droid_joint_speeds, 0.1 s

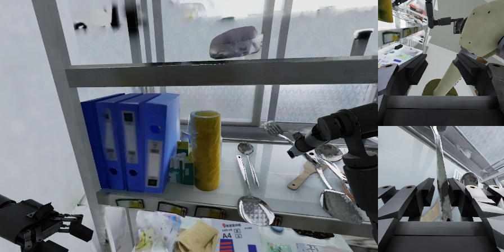R joints -28 75 76 -100 -4 111 -13, 718 -436 77, 74 -37 -57, -3 -86 51, 24. L joints -118 -64 81 -103 -120 110 26, 363 269 37, -25 -95 -19, -92 17 36, 54. Torso joints 124. Base. Camera 106 1 403, 95 3 -32, 2 -100 -2

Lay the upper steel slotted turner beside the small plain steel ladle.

[0.15, 0.82, -0.36, 0.31, -0.88, 0.38, 0.95, 1.00, 0.00, 0.00, 0.00, 0.00, 0.00, 0.00, 0.00, 0.29, 0.000, 0.000, 0.000, 0.00]
